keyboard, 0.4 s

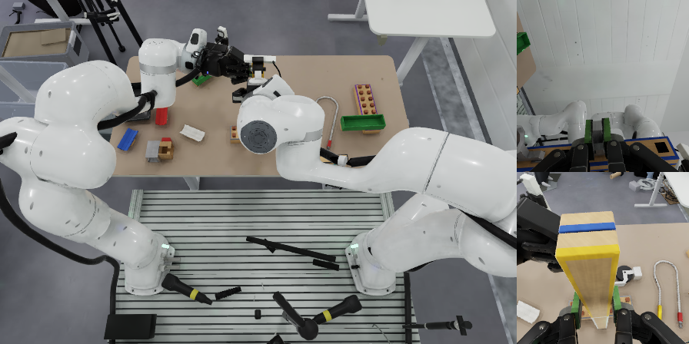R -5 692 573, -1 57 82, 100 0 2, 32. L -5 690 638, 98 0 -21, 0 -100 1, 10. Camera 1043, -1 91 41, 100 1 0

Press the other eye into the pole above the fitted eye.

R> f1 z24 L> z16
